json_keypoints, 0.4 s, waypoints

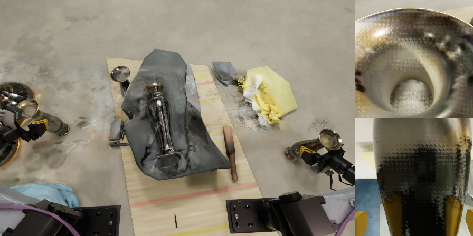R 226 -583 152, 83 31 -47, -33 94 3, 92. L 371 544 193, 82 -39 -43, -42 -91 3, 83. Camera 55 1 887, 39 -4 -92, -4 -100 2
{"right": {"points": [126.9, -619.9, 208.9, 244.6, -635.8, 150.6, 207.4, -530.5, 153.6]}, "left": {"points": [273.1, 590.3, 244.5, 349.5, 497.3, 194.1, 392.3, 590.7, 191.3]}}

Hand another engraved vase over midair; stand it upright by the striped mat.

{"right": {"points": [121.3, -618.0, 205.9, 237.3, -635.9, 144.2, 199.9, -529.5, 146.2]}, "left": {"points": [287.3, 589.6, 237.3, 363.6, 497.4, 187.1, 405.9, 586.6, 184.6]}}
